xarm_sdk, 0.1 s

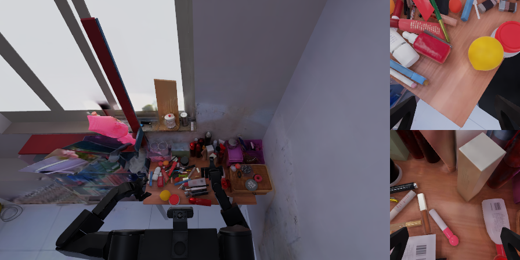R 486 -154 141, 67 7 -74, 10 -100 0, 99. L 355 272 131, 31 -47 -82, -83 -56 0, 85. Camera -74 -65 1241, 64 1 -77, -1 -100 -2
right.set_servo_cartesian([486.4, -154.0, 141.1, -179.6, -42.0, 5.3])
right.set_gripper_position(845)
left.set_servo_cartesian([354.9, 272.2, 131.3, 179.7, -34.7, -56.1])
left.set_gripper_position(720)

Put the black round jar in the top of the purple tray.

right.set_servo_cartesian([521.8, -97.6, 131.2, -180.0, -41.0, 15.0])
right.set_gripper_position(847)
left.set_servo_cartesian([355.7, 279.2, 133.2, 180.2, -34.9, -55.5])
left.set_gripper_position(735)
